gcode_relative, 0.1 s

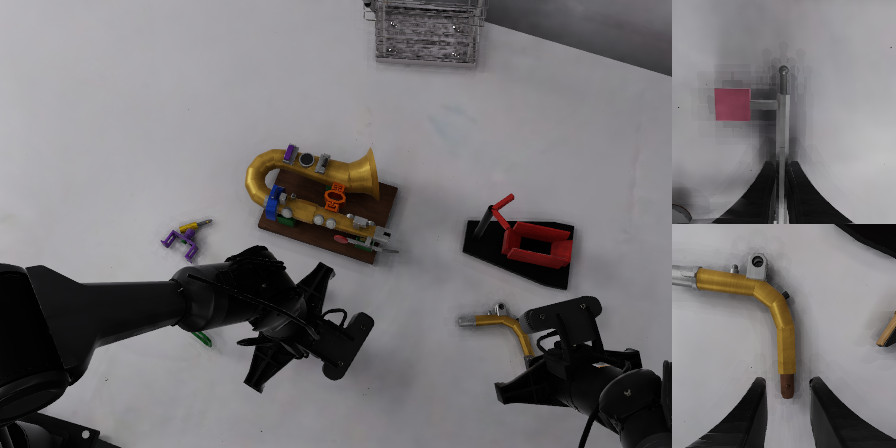R 305 -232 42, 29 24 -93, 56 -83 -4, 21. L 236 51 20, 1 -14 -99, -98 20 -4, 6. Camera 91 -45 899, 32 12 -94, 34 -94 0

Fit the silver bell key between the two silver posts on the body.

T1 G91 G1 X0.0 Y0.0 Z0.0 A0.0 B0.0 C0.0 S21.1
T2 G91 G1 X14.5 Y4.9 Z14.6 A0.9 B-1.2 C1.1 S0.0
